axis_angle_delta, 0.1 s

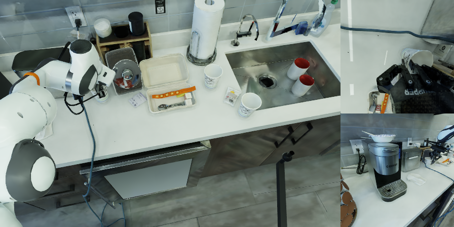R 731 -131 94, 19 5 -98, 95 25 20, 23. Camera 40 -329 962, 51 -9 -85, -18 -98 0

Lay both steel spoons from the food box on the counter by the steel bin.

position: -0.1 0.0 0.4; rotation: -0.49 0.51 -0.71 0.1; gripper: 2.2
